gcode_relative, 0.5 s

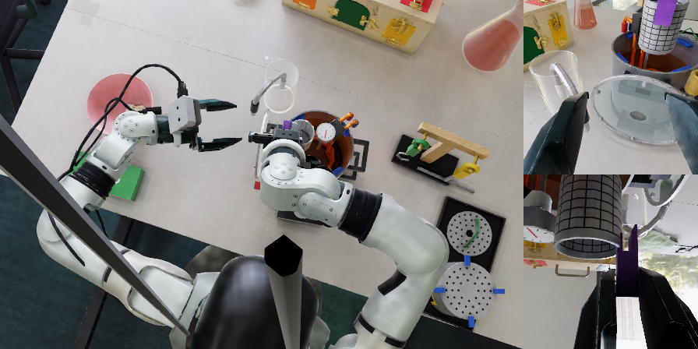R 307 71 219, 69 18 -70, -25 97 0, 13. L 296 165 160, 51 -83 -21, -85 -52 0, 56. Camera 87 24 936, 18 7 -98, 38 -92 0

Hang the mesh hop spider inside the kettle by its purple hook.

T1 G91 G1 X-0.3 Y2.9 Z-32.4 A0.5 B0.1 C-0.5 S0.0
T2 G91 G1 X0.0 Y0.0 Z0.0 A0.0 B0.0 C0.0 S57.1
